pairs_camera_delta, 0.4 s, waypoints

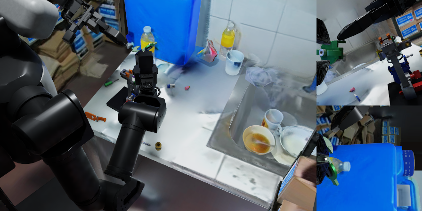R -55 -203 1281, -8 -69 72, 100 -6 5, 7. L -130 -245 1322, 83 56 -4, -5 14 99, 24. Camera 1068, 0 -65 -76

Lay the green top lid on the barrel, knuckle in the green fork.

R: position x=+0 y=+0 z=+0 rotation rx=+0.2 ry=-0.1 rz=+0.1 grip=-7 | L: position x=+34 y=+25 z=-1 rotation rx=+0.0 ry=+1.1 rz=-0.3 grip=-1
